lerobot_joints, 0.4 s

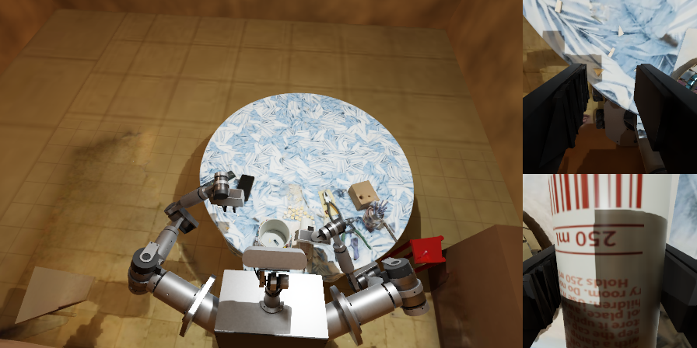R joints 136 -96 -93 -110 5 119 39, 287 -160 45, 21 12 -97, -8 -99 -13, 57. L joints 8 78 -54 -95 -60 125 -79, 377 202 168, -1 -1 -100, -4 -100 1, 35. Camera -123 20 1351, 51 3 -86, 6 -100 -1
{"right_j1.pos": 136.1, "right_j2.pos": -96.2, "right_j3.pos": -93.3, "right_j4.pos": -109.7, "right_j5.pos": 5.3, "right_j6.pos": 119.1, "right_j7.pos": 38.8, "right_grip.pos": 79, "left_j1.pos": 8.4, "left_j2.pos": 78.2, "left_j3.pos": -54.3, "left_j4.pos": -95.2, "left_j5.pos": -60.3, "left_j6.pos": 125.2, "left_j7.pos": -79.3, "left_grip.pos": 48}

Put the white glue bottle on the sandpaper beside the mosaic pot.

{"right_j1.pos": 132.3, "right_j2.pos": -95.4, "right_j3.pos": -96.0, "right_j4.pos": -110.7, "right_j5.pos": 5.7, "right_j6.pos": 116.0, "right_j7.pos": 42.5, "right_grip.pos": 58, "left_j1.pos": 8.4, "left_j2.pos": 78.2, "left_j3.pos": -54.3, "left_j4.pos": -95.2, "left_j5.pos": -60.3, "left_j6.pos": 125.2, "left_j7.pos": -79.3, "left_grip.pos": 48}
